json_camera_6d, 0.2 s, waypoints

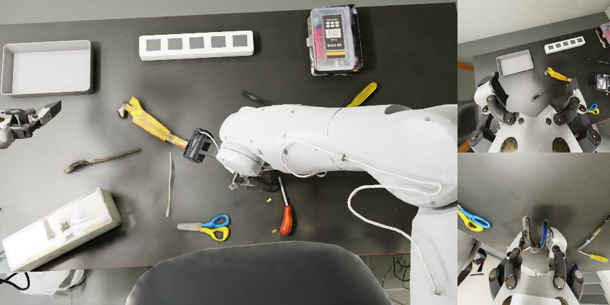R 36 30 931, 0 20 98, 39 -90 18, 45. L -351 -98 709, 19 -66 73, 98 20 -8, 121. Camera 969, 0 -20 -98
{"right": {"position": [0.036, 0.030, 0.931], "rotation": [-0.921, -0.381, 0.082, 0.389, -0.903, 0.184], "gripper": 0.045}, "left": {"position": [-0.351, -0.098, 0.709], "rotation": [0.092, -0.727, -0.680, 0.977, 0.197, -0.078], "gripper": 0.121}}

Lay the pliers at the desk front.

{"right": {"position": [0.040, 0.032, 0.931], "rotation": [-0.929, -0.362, 0.076, 0.370, -0.910, 0.187], "gripper": 0.000}, "left": {"position": [-0.351, -0.098, 0.709], "rotation": [0.092, -0.727, -0.680, 0.977, 0.197, -0.078], "gripper": 0.121}}
